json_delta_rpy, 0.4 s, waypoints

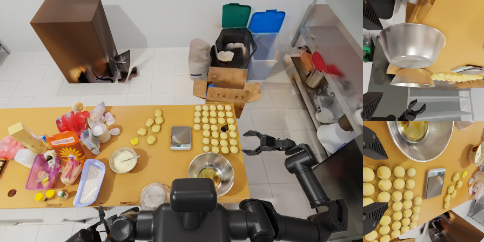R 451 -326 210, 37 64 -67, 92 -16 36, 80. L 117 260 87, 44 -85 -31, 14 -28 95, 106. Camera -104 22 1290, 55 1 -83, -2 -100 -2

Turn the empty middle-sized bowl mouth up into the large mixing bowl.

{"right": {"position": {"x": 0.3, "y": -1.2, "z": 0.2}, "rotation": {"roll": -0.1, "pitch": 0.0, "yaw": 0.0}, "grip": 0.73}, "left": {"position": {"x": 6.3, "y": -16.9, "z": -51.1}, "rotation": {"roll": 0.0, "pitch": 0.1, "yaw": 0.0}, "grip": 0.99}}
